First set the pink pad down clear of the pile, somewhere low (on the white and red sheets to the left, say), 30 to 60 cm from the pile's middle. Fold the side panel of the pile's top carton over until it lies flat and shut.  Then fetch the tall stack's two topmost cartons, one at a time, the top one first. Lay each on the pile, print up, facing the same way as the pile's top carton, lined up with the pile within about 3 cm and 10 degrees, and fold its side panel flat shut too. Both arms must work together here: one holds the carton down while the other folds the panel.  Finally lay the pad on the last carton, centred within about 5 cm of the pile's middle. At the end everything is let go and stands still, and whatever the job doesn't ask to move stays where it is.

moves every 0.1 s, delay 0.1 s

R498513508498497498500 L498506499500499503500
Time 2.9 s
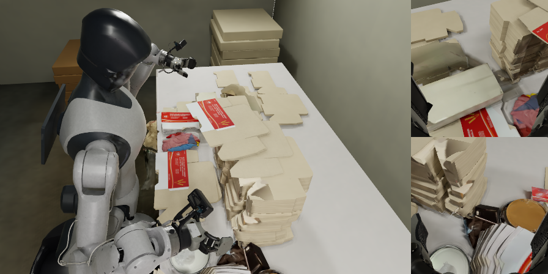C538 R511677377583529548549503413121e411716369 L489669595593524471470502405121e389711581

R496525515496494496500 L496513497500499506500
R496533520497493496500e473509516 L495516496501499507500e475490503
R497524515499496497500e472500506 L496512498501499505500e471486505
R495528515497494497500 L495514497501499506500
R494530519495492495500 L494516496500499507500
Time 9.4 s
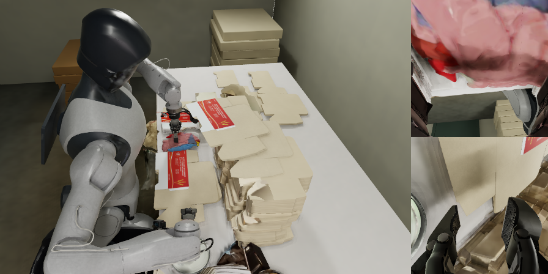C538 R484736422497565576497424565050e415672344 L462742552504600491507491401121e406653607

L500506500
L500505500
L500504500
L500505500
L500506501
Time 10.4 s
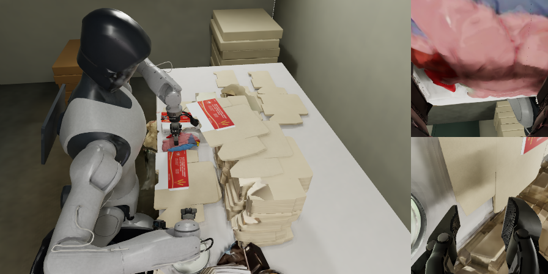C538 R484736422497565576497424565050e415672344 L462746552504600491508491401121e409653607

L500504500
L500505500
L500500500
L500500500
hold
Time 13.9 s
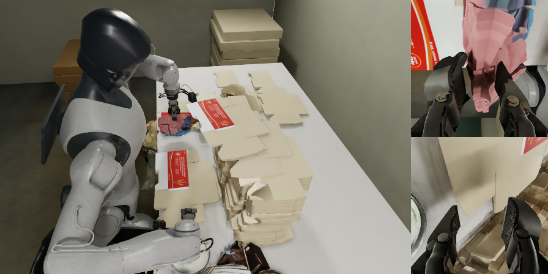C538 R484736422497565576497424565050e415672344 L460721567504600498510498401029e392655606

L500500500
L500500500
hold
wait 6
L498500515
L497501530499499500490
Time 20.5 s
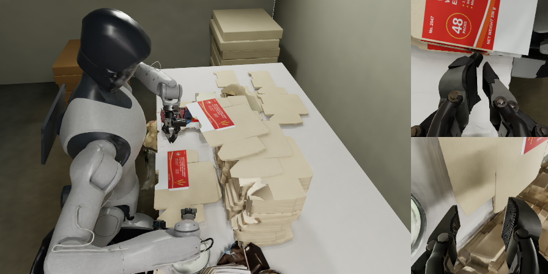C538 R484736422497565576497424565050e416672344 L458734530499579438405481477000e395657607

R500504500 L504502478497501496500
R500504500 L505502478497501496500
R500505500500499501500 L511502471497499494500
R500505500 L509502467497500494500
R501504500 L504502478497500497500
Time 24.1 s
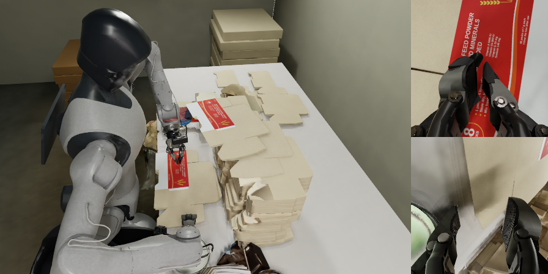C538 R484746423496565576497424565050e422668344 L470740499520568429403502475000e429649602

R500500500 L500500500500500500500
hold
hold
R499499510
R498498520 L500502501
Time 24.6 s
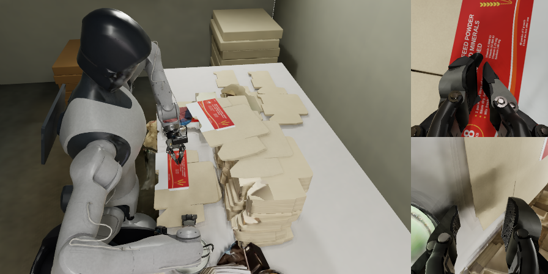C538 R485746423497565576497424565050e422668344 L470740499519568429403502475000e430649602

R495483518 L500502501
R495470510
R499462513
R498463519 Le504495498
R497466520 Le505494497
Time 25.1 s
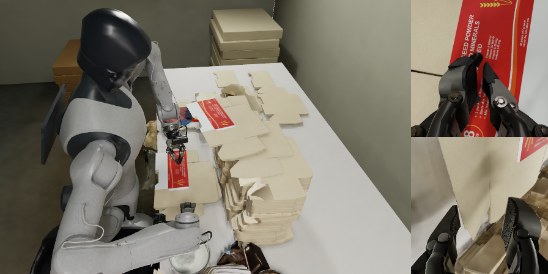C538 R483736430496565576499424565050e421669344 L470740499520567429403502475000e430649602

R497473526
R496479532
R494483535
R495490522
R495499523
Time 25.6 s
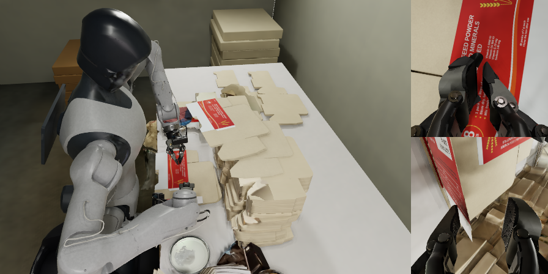C538 R482725444497564576498424564050e427666344 L470740499520567429403502475000e431648601

R496505530
R492507536
R492515533
R493521527
R493521521
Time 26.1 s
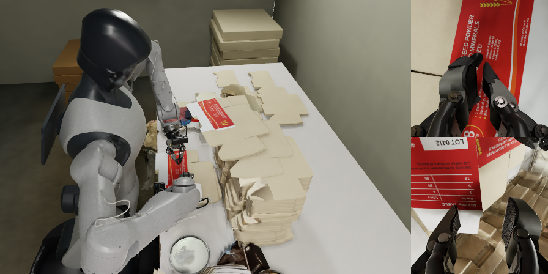C538 R481728459498564577498423564050e442657348 L470740499520567429403502475000e431648601

R495515515
R497513510
R499513506
R500512504
R500510503
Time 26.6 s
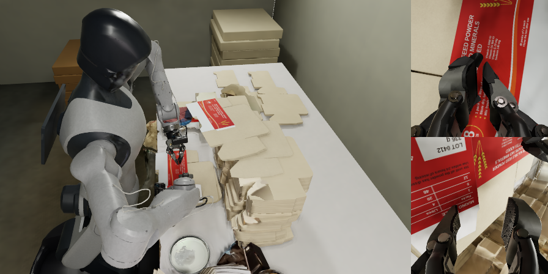C538 R480736465496565576498424565050e452655353 L470740499520567429403502475000e431648601

R500508503
R500506503
R500503502
R500503501
R501504501
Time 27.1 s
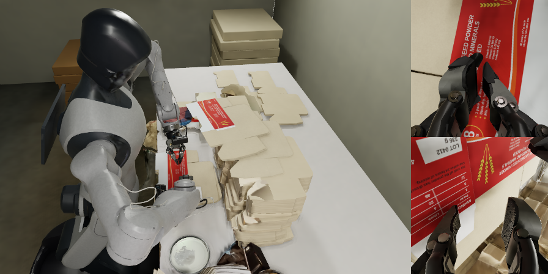C538 R480739466496565576498424565050e455656355 L470740499520567429403502475000e431648601

R501505501
R501506500
R500505499
R500504498
R500504498
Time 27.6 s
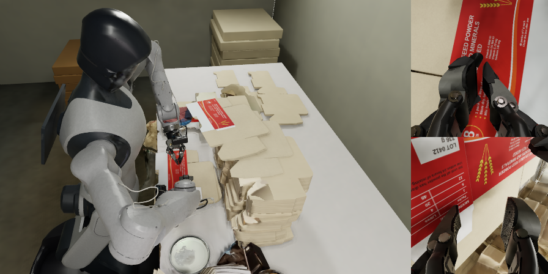C538 R480740467496564577497423564049e456656355 L470740499520567429403502475000e430648601

R500504498
R500504498
R500503498
R500503498
R500503498
R503490493 L500499501498500500500
R507476488498501500500 L500497501496500499500
R511465488 L500495500495500498500
R509474494 L500496499497500499500
R509474496500502498500 L500495499496500499500
R508468495498503500500 L500494499495500499500
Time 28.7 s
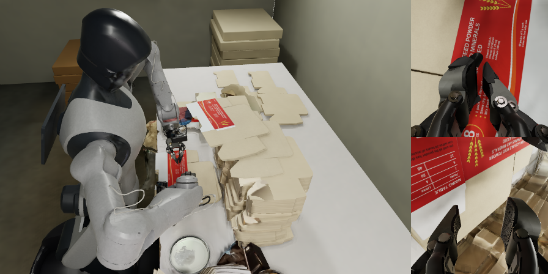C538 R483730462497566575499425566049e449654352 L470739499521563425403502475000e428649602

R511460496498503499500 L500494500495500499500
R508473498 L500496499496500499500
R507473499499501498500 L500498499
R507468499497503500500
R511460500497503498500
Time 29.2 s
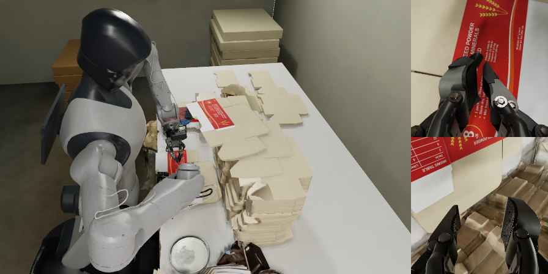C538 R486717459499569572503428569049e445652350 L469737499521559422403502475000e425650603

R507474500498501498500 L501498499
R507474502498502498500
R508469503496504500500
R511461504496504498500 Le503496499
R508474503497502498500 Le503495499
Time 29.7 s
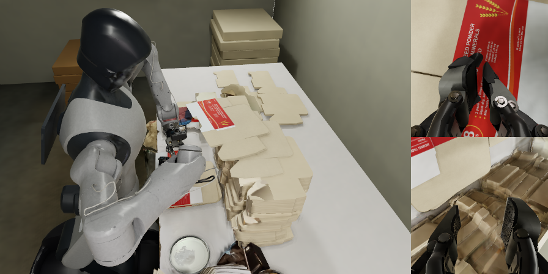C538 R490702460503573568507432573049e445647351 L470737499521558422403502475000e425650603

R506476509497502498500e506477510
R506472514496503499500
R507467517495503498500
R505478511497501498500
R503483517497501498500e506472518
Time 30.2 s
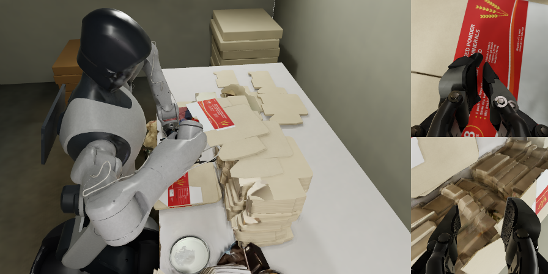C538 R493689465507577564511436576049e449635357 L470737498521558422403502475000e426649603

R501483525497502500500e508463526
R501480531496502499500
R501489519497501498500
R499492522498500498500
R498492530498501500500e505471532
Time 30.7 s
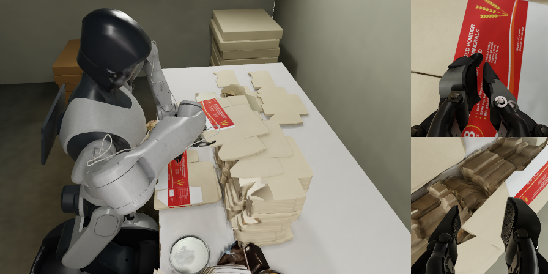C538 R494681476509579560514439578049e453622368 L470737498521558422403502475000e426649603

R496491537497501499500e504466541
R499496522497501498500
R497497523
R496495530499501500500
R494495537498501500500e502478541
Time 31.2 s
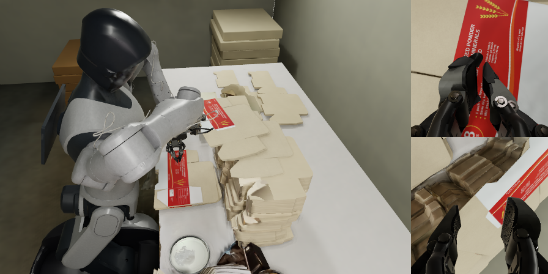C538 R493678489511580558516441579049e455612381 L470737498521558422403502475000e426649603

R496497524e497482530
R496498523498500498500
R494498530498501499500
R490497537
R493498524
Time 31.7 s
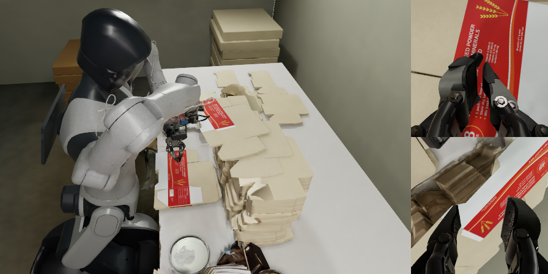C538 R491677504512582556518442580049e456604397 L470737498521558422403502475000e426649603

R491500523
R488500530499500500500
R484500536e495492538
R489501523
R488503521
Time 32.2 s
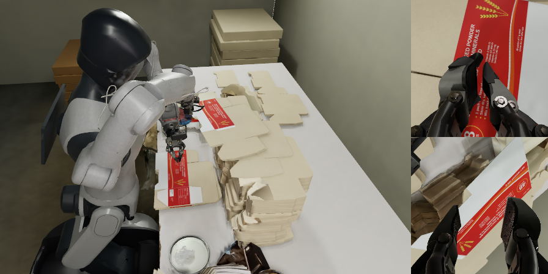C538 R486677518512582555518443580049e456602411 L470737498521558422403502475000e426649603

R483504526
R478505532
R485503521
R490515514
R492527512
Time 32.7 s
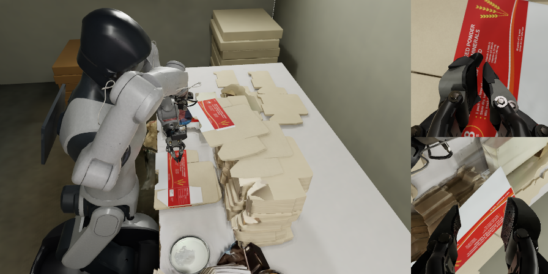C538 R480679529513582556517443580049e455601422 L470737498521558422403502475000e426649603

R489535511
R494525505
R500513501
R508504501
R513501502
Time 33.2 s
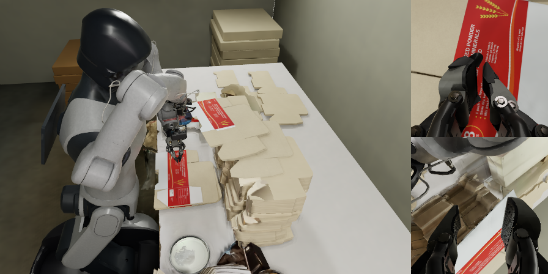C538 R478689533513582555517443581049e457604428 L470737498521558422403502475000e426649603

R521500502
R526501503
R532501504
R536501504
R537501504
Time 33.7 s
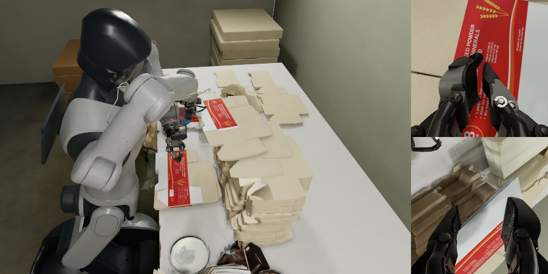C538 R490689534512582555516443581049e461607429 L470737498521558422403502475000e426649603

R535501504
R527501503
R520501502e511512503
R500498500e504503498
R484494499
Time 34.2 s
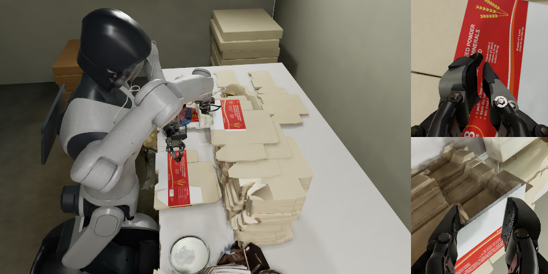C538 R504689535513583555517444581049e466612431 L470737498521558422403502475000e426649603

R484481492
R494470485
R500463481
R500476488
R501486482
